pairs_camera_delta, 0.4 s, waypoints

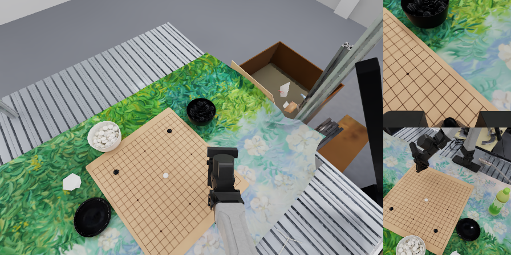R 91 174 761, 3 -24 97, 100 4 -2, 17. Camera 805, 0 -49 -87

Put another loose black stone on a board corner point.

position x=+1 y=+5 z=+8 rotation rx=+3.4 ry=-1.0 rz=-1.0 grip=-2
